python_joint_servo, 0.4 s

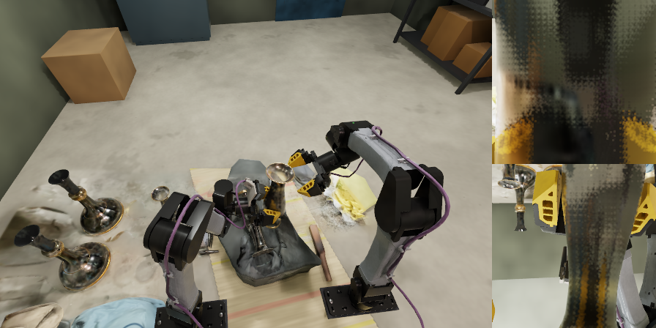R joints 0 106 90 -85 -61 78, 314 -105 540, -9 88 -47, -100 -10 1, 91. L joints -24 108 35 61 65 2, 282 -36 450, 1 -100 -8, -99 -3 14, 77. Camera -86 77 1118, 64 -4 -77, -10 -99 -3
right.servo_j([-0.002, 1.844, 1.575, -1.492, -1.068, 1.370])
right.gripper.move(0.091)
left.servo_j([-0.411, 1.880, 0.618, 1.065, 1.138, 0.037])
left.gripper.move(0.077)

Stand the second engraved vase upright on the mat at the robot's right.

right.servo_j([-0.003, 1.846, 1.580, -1.499, -1.069, 1.357])
right.gripper.move(0.093)
left.servo_j([-0.410, 1.858, 0.661, 1.169, 1.084, -0.012])
left.gripper.move(0.036)
